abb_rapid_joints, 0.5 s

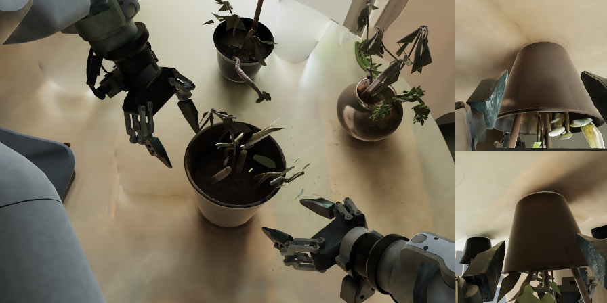R joints 16 41 -90 134 -97 1 -54, 389 2 92, 66 46 -60, -59 81 -2, 71. L joints 137 67 -64 -59 119 35 -69, 508 140 88, -32 -45 -83, 80 -60 2, 71. Camera -7 206 845, 55 -14 -82, -8 -99 12
T_ROB_R: MoveAbsJ [15.8,41.0,-89.8,133.7,-96.8,0.9,-53.9], vmax, fine, tool0;
T_ROB_R: g_MoveTo 70.7;
T_ROB_L: MoveAbsJ [137.0,67.2,-64.4,-58.9,118.7,34.8,-68.8], vmax, fine, tool0;
T_ROB_L: g_MoveTo 71.3;

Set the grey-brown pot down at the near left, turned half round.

T_ROB_R: MoveAbsJ [10.4,47.8,-88.0,132.8,-97.5,-4.1,-64.8], vmax, fine, tool0;
T_ROB_R: g_MoveTo 70.3;
T_ROB_L: MoveAbsJ [139.3,67.8,-70.1,-55.3,121.5,34.2,-73.7], vmax, fine, tool0;
T_ROB_L: g_MoveTo 70.6;
